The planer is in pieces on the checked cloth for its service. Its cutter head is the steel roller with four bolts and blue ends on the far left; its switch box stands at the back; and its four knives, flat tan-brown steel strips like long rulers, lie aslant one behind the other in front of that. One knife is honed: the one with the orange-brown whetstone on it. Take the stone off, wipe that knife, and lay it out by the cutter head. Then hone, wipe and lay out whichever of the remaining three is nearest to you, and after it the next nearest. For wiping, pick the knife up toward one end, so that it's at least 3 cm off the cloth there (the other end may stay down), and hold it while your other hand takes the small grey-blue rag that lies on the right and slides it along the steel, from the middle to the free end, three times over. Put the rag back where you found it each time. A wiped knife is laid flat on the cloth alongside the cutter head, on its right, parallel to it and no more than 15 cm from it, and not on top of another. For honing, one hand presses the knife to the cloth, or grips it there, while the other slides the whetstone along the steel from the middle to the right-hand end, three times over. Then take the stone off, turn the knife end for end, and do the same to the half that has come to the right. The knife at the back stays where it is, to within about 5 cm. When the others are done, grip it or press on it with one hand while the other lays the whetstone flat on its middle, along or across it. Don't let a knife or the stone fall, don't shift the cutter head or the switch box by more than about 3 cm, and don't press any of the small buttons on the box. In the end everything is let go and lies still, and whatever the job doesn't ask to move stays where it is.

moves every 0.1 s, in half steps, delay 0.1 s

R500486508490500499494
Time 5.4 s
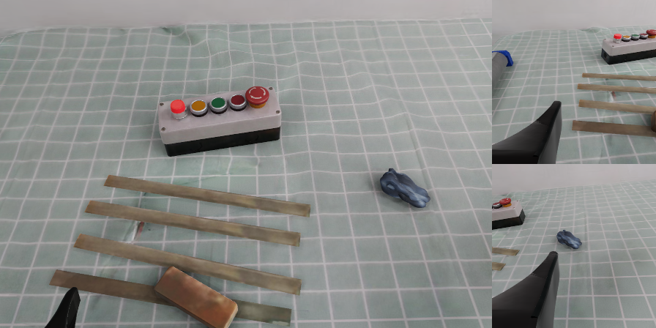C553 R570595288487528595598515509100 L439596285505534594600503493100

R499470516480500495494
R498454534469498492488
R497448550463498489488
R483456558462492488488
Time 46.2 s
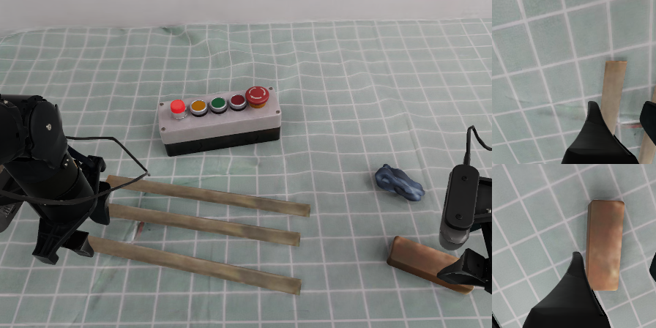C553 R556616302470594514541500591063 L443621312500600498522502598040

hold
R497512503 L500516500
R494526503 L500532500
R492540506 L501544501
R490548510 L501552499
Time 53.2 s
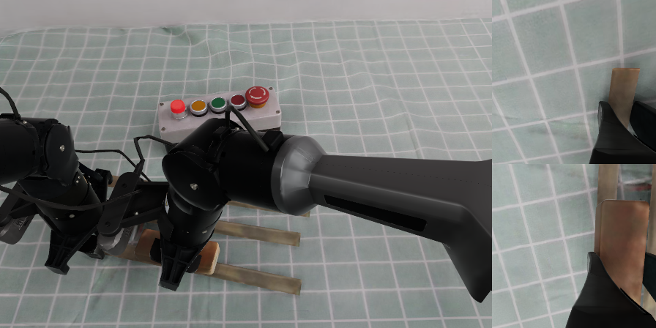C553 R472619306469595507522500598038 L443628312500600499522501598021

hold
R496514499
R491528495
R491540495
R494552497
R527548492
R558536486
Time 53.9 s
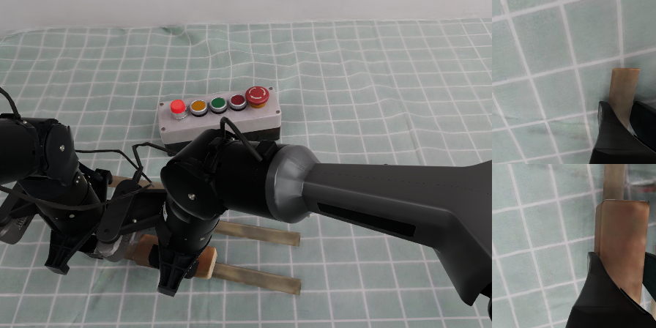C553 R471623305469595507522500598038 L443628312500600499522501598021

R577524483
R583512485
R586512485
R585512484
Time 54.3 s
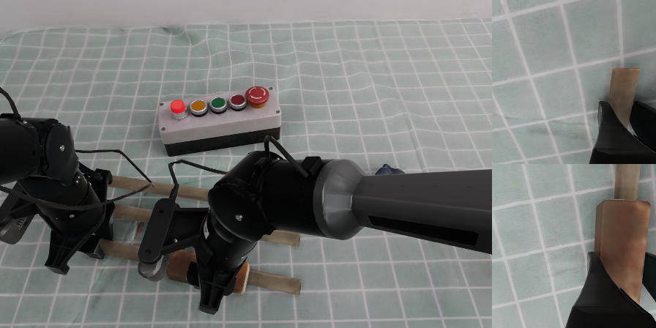C553 R483626301470595507520499598038 L443628312500600499522501598021

R586512483
R587512481
R587512481
R587514481
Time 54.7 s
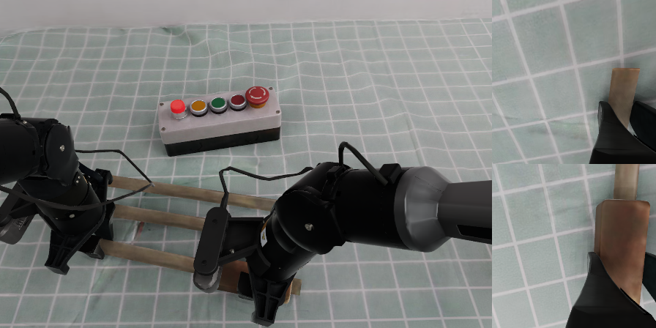C553 R497625298469595507520499598038 L443628312500600499522501598021

R586512480
R586512480
R559488487
R530464495
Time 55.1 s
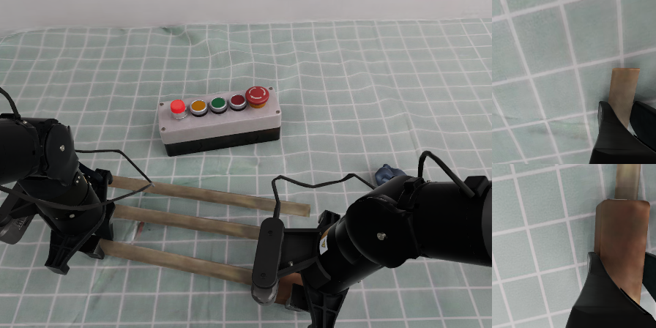C553 R510625294468595507520499598038 L443628312500600499522501598021

R482470505
R449486512
R428500520
R423510517
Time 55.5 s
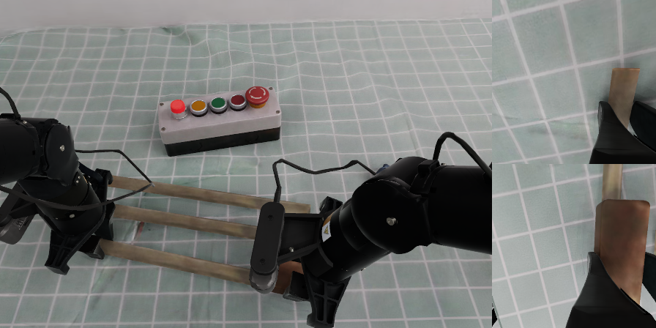C553 R507619296467594508521499598038 L443628312500600499522501598021

R423514517496500496500
R423514517496500496500
R423512517
R421512516
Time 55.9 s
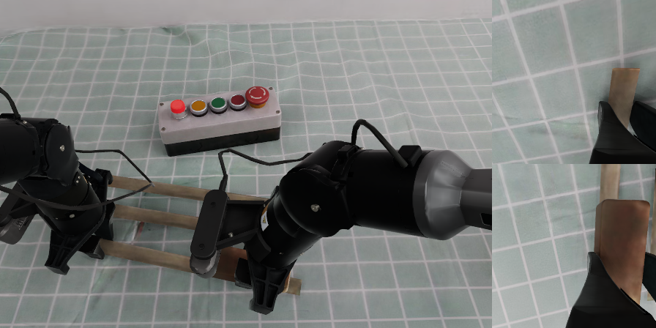C553 R493619300467594508521499598038 L443628312500600499522501598021

R421512516
R421514516
R421516519
R423516517
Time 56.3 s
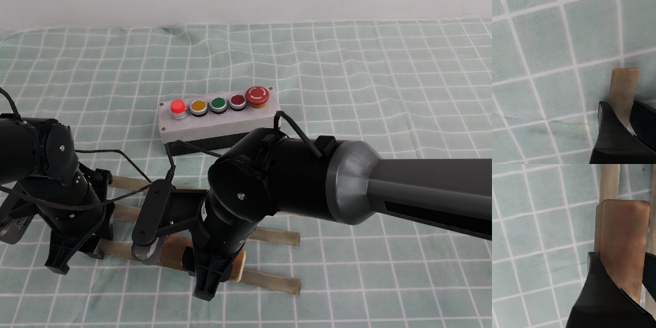C553 R478619303467594508521499598038 L443628312500600499522501598021

R452536510
R480556503
R527554492
R556540487
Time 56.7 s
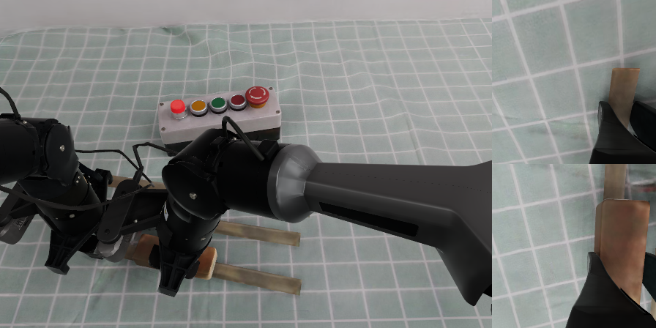C553 R471623305469595507521500598038 L443628312500600499522501598021

R577526483
R583512485
R586512485
R587514484
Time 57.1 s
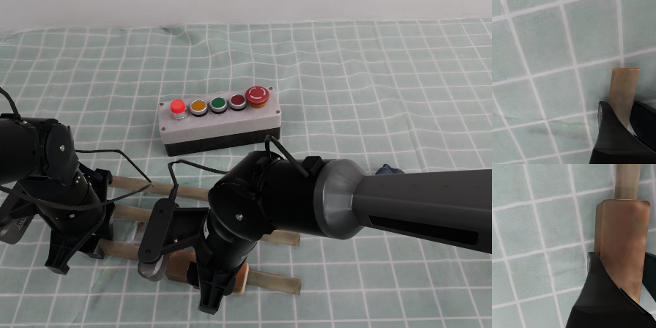C553 R483625301469595507520499598038 L443628312500600499522501598021

R587514481
R587514481
R587514481
R587514481
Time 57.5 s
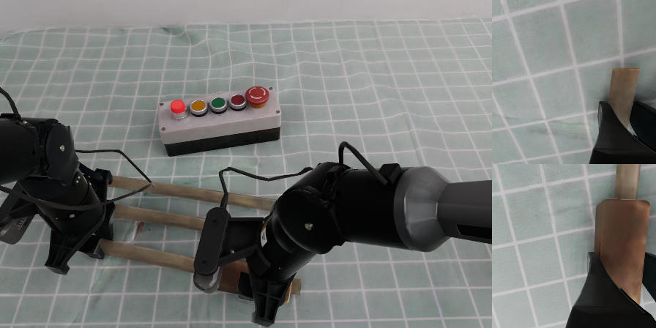C553 R497626298469595507520499598038 L443628312500600499522501598021

R587512481
R589512480
R561488486
R528464494
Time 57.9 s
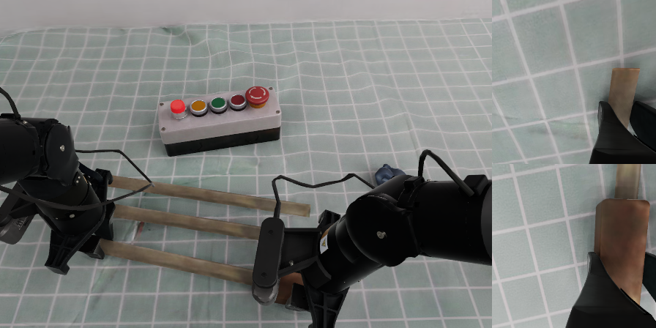C553 R511625295468595507520499598038 L443628312500600499522501598021

R482470505
R449486512
R427500519
R421510519
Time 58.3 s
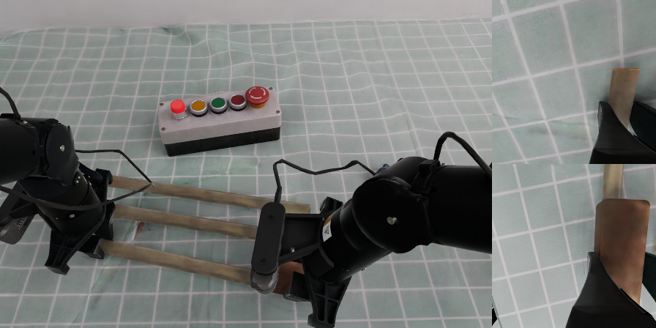C553 R507619296467594508521499598038 L443628312500600499522501598021

R423512517496500496500
R423512517496500496500
R421512516
R421512516
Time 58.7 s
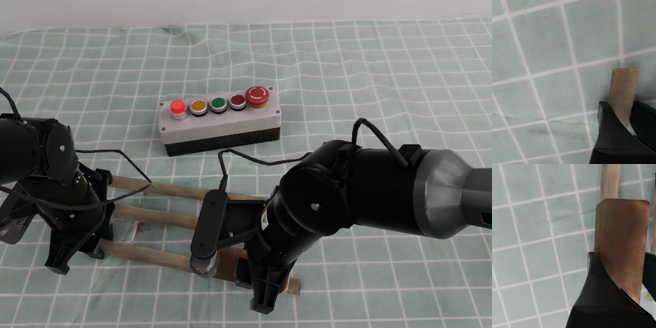C553 R493619300467594508521499598038 L443628312500600499522501598021

R423512517
R423514517
R421516519
R423518517
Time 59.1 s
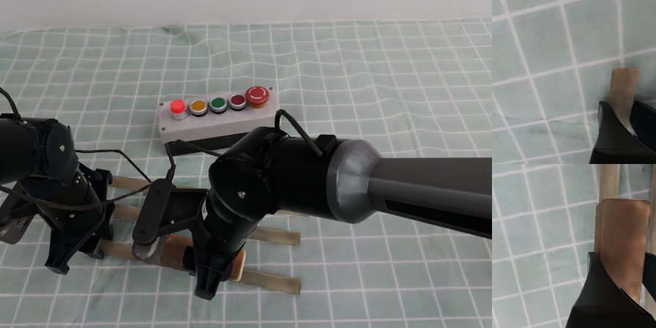C553 R478619304467594507521499598038 L443628312500600499522501598021

R451538508
R479558502
R527552492
R558538486
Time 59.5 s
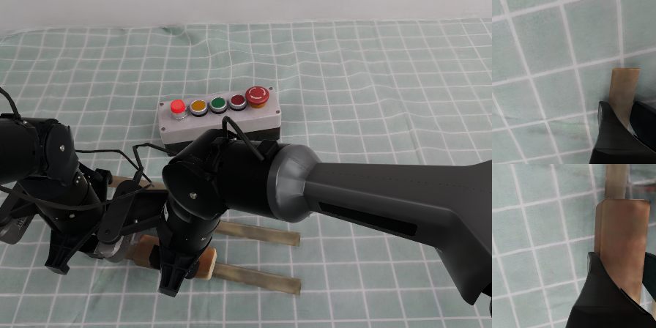C553 R471623305469595506521500598038 L443628312500600499522501598021

R579524484
R583514485
R586514485
R586514483
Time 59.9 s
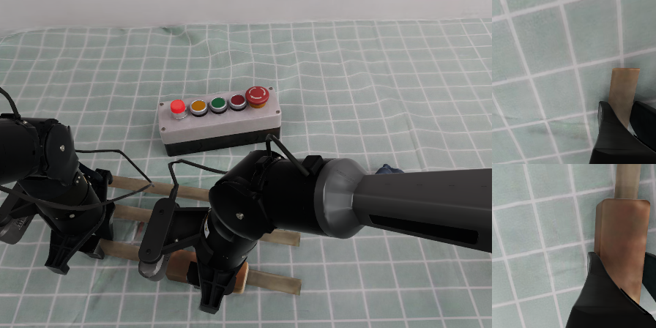C553 R483625301469595507520499598038 L443628312500600499522501598021

R587514481
R590514481
R587514481
R587514481
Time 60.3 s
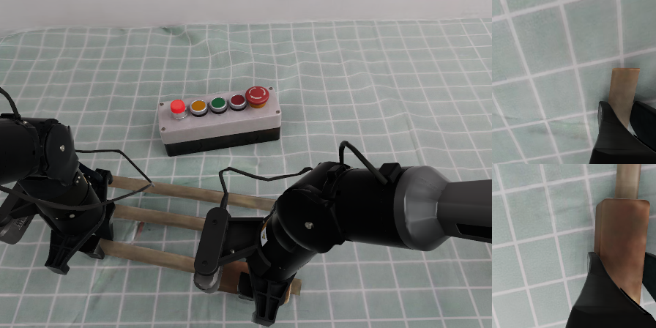C553 R497626298469595507519500598038 L443628312500600499522501598021

R587512481
R589512480
R566498491
R541480503
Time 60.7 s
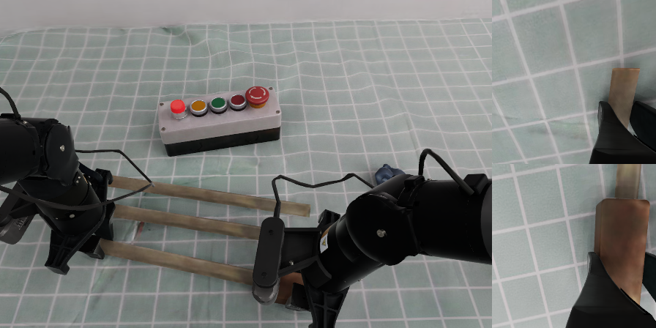C553 R511625295468595506519500598038 L443628312500600499522501598021

R527462512 L500484500
R527452512 L500468500
R524452515 L500452500
R524456515 L499438501
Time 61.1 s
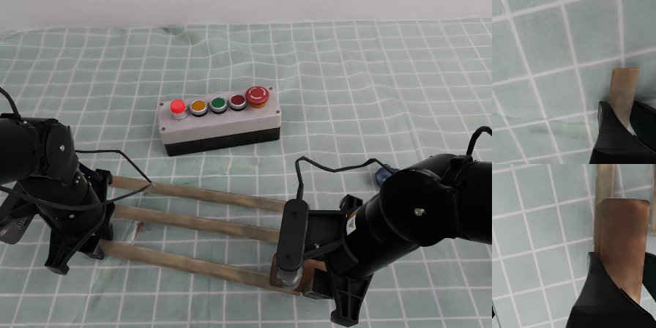C553 R515618296467594507521500598038 L443628311499600498522502598021

R519476510 L500440508
R511492505 L502452513506500500490
R507504501 L500466511506498500490
R507506501 L500470511507500498490
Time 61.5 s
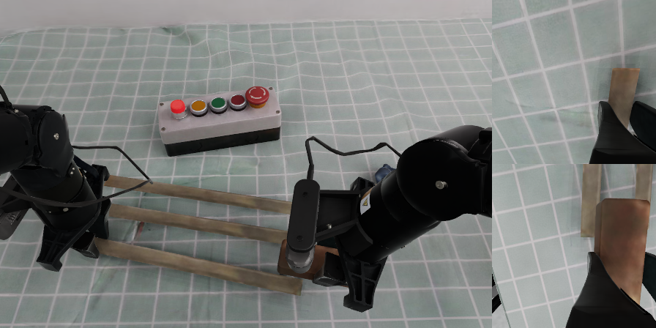C553 R517613298467594507521500598038 L443624310499600495522505597021

R506506503 L502470513507500498490
R506506503 L502470513507500498490
R504506501 L502476510506498500490
R503504500 L500484506
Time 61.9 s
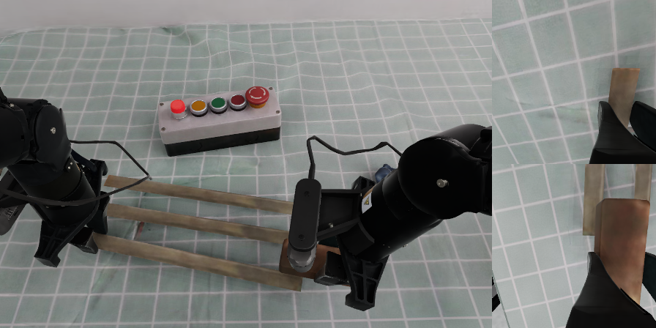C553 R517613298467594507521500598038 L443622311499600497522503597021

R501504499 L500492503
R501504499
hold
hold
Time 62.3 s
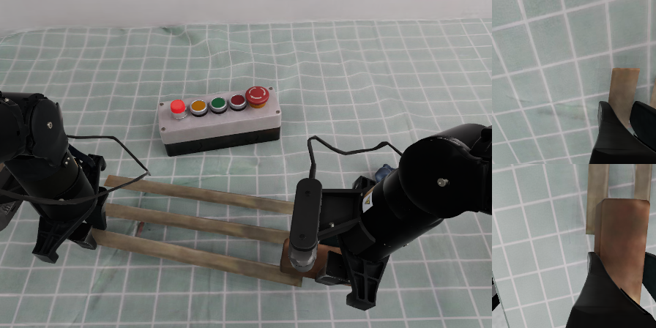C553 R518613298468594507521500598038 L443620312499600498522502598021

hold
hold
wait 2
R519502507 L502500510500510500490
R538502512 L506500520500520500490
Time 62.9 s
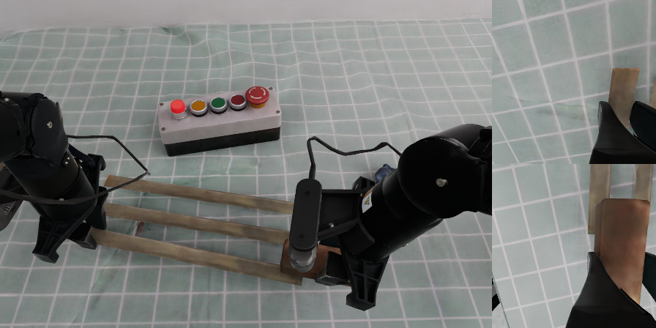C553 R518614298468594506521500598038 L443620312499600498521502598021

R557502516 L513500532500536500490
R564498514 L518506539497546500490
R565496516 L522508541497552500490
R565494516 L525508538497554500490
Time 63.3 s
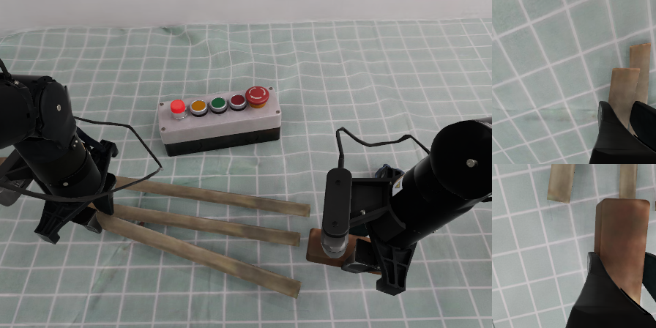C553 R527614303469595507521499598038 L445619318499600500538500592021

R565496516 L529508536496556502490
R564496514 L532508533496556502490
R565496513 L535510530496554502490
R564496514 L537510527496554502490
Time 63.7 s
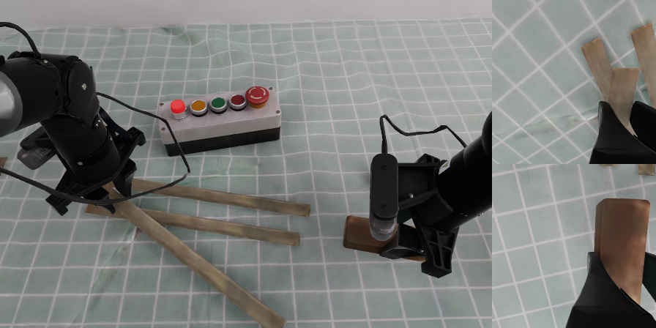C553 R539614307469595507521499598038 L450619325500600500564500577021

R560496513 L540510525494554500490
R553496512 L543508522496554502490
R530494506 L544508517496554502490
R510494504 L547508515496554502490
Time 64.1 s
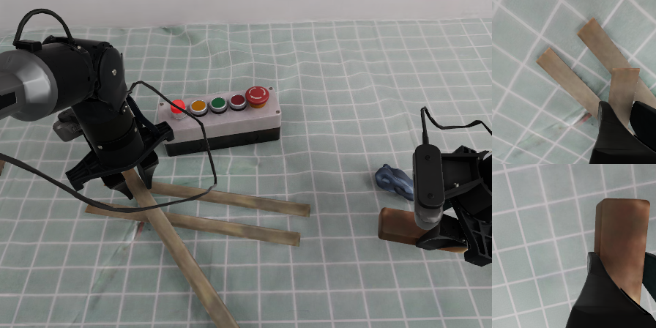C553 R550614309469595507521500598038 L457619331500600500584500555021

R497494500 L548510510496554502490
R494496500 L550510509496556502490
R494496500 L551510505496556502490
R494496500 L551508502496554502490
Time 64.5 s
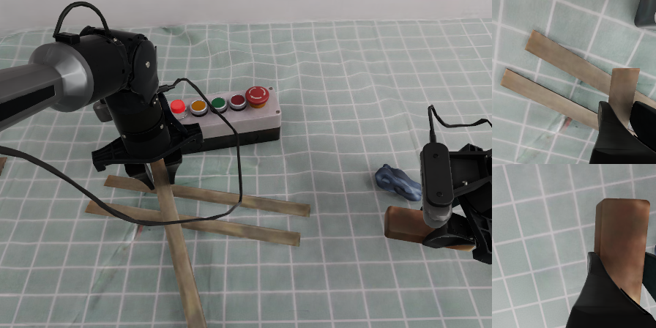C553 R551614310469595507520499598038 L465619334500600500596500528021

R494496500 L551510496496554502490
R497498500 L551510493496554502490
L549510489496554502490
L551510488497554503490
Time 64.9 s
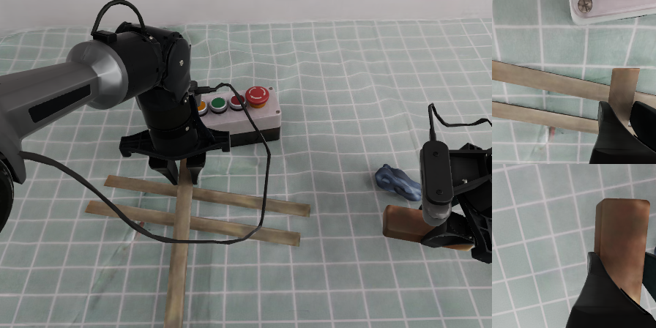C553 R551614310467594507521500598038 L474619334500600500600500499021

L549510483497554503490
L549510481497554503490
L548510476496554502490
L546510475496554502490
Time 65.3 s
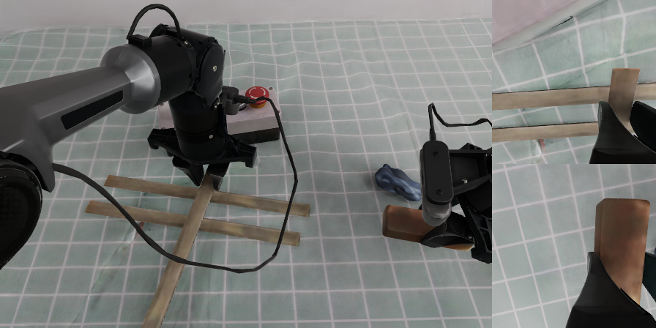C553 R551614310467594507521500598038 L483619332500600500595500470021

L545510471497554503490
L543510467497554503490
L540510464497556503490
L537510461497556503490
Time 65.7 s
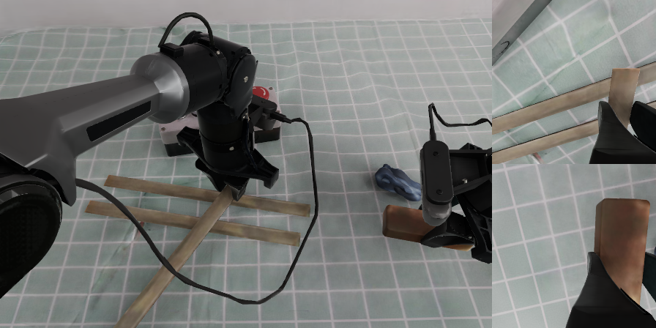C553 R551614310467594507521500598038 L491619328500600500582500443021

L533510457496554504490
L530510454496554504490
L524510451497554503490
L522508449497554503490
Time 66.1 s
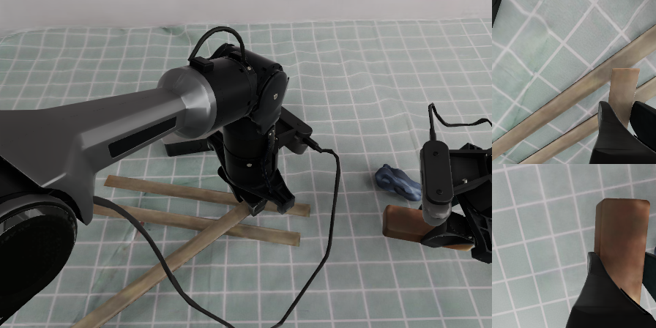C553 R551614310467594507521500598038 L497620323500600499562499421021

L519506449499554501490
L519506449501556501490
L514506447501556501490
L512506447501556501490
